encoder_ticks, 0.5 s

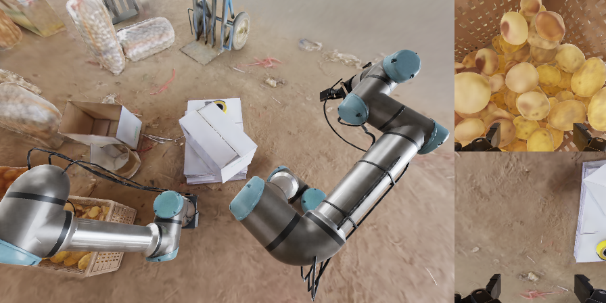R joints 44 -126 111 -95 -70 -42, 375 -374 717, 47 0 -88, 1 100 1, 87. L joints 176 -57 99 -128 -86 -54, -114 914 291, -8 -7 -99, -63 -77 10, 87. Camera -157 46 1299, 45 1 -89, 0 -100 -2
2546,615,3311,963,1249,1571,87,4053,1402,3179,586,1070,1434,87

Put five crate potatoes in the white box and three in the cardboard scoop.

2546,615,3311,963,1249,1571,87,4055,1440,3202,524,1070,1441,87
